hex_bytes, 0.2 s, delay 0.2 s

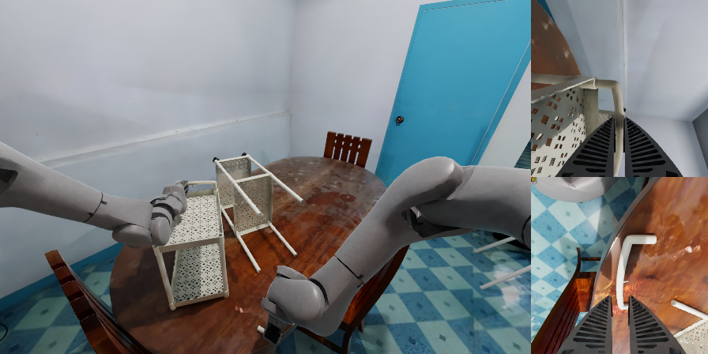R 81 669 434, 12 85 51, -89 -14 44, 27. L -310 409 735, -8 15 99, -8 -99 14, 14. Base. Camera 729, 1 45 89, 100 -1 0

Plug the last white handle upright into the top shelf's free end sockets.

800800800800800800C4C7FC8047F4800800800FFF800800800
